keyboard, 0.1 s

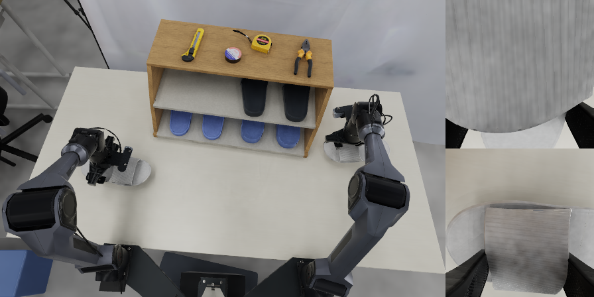R 448 792 386, 24 97 5, 97 -25 5, 60. L -365 833 307, -16 99 2, -19 -1 -98, 82. Camera 893, 3 91 42, 100 -3 0

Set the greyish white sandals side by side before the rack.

R> a8 r2 s9 e3 j1 x40 L> d12 r1 s1 q3 x40
